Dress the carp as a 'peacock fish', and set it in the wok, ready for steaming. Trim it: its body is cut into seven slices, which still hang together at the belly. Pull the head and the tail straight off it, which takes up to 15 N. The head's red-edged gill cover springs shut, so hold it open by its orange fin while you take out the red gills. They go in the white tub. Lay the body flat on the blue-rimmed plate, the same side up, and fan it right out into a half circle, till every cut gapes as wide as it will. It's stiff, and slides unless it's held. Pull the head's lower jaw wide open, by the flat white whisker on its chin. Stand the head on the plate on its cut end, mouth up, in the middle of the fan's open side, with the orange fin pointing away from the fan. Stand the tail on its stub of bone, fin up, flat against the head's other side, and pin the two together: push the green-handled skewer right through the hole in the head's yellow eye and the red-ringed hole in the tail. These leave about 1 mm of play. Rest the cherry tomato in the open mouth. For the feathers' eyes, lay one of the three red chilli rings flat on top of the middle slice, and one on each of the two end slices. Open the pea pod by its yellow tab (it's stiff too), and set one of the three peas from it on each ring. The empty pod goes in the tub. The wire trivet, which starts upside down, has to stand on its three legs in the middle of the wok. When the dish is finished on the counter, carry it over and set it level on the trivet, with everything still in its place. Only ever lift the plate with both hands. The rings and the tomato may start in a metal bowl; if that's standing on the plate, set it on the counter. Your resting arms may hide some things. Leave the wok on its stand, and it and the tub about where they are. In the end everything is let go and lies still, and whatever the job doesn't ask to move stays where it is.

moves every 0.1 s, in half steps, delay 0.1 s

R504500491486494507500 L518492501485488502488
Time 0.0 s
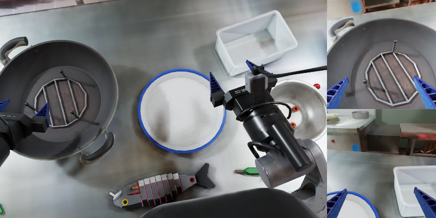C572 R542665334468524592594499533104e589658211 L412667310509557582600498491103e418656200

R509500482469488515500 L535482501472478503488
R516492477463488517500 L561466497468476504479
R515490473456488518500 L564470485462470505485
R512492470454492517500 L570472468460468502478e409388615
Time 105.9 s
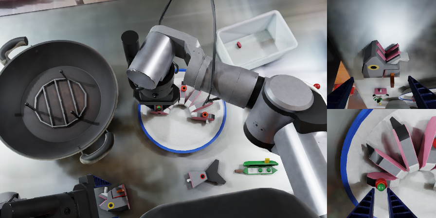C572 R495698315500600500600500499021e549617287 L465700249548586514473499596086e385598211

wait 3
R498468501
R498438501
R509430496
R527442484
R554470468502498500500
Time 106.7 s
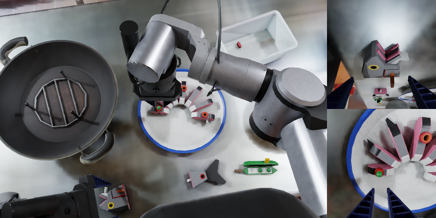C572 R497688314500600500600500498021e554613288 L465700249548586514473499596086e385598211

R567492457504496501500
R592514439e613500494
R602522431504496499500e622498484
R614526426
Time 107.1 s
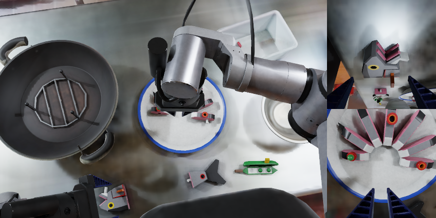C572 R516687303501600503600499498021e576612287 L465700249548586514473499596086e385598211

R611524421
R615516422502496500500
R615510420
R613504422502496500500
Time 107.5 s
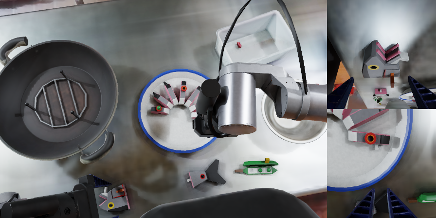C572 R540691288501600505600499500021e601609276 L465700249548586514473499596086e385598211

R615500422504498501500
R608500426
R598502430502496500500
R575516447
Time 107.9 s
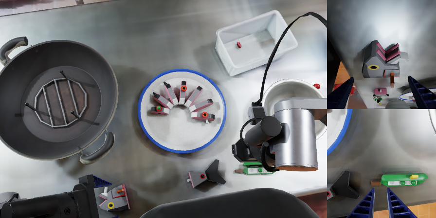C572 R560691276500600507600500501021e618600262 L465700249548586514473499596086e385598211

R560530458
R535540476500498500500
R519546488
R503530495
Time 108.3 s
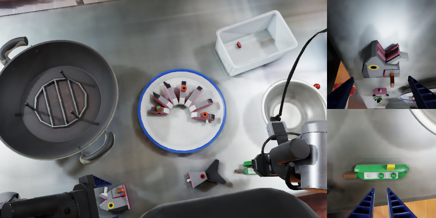C572 R571697270500600509600499503021e625593252 L465700249548586514473499596086e385598211

R501510496
hold
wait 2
R500512502
R500522502502502500500
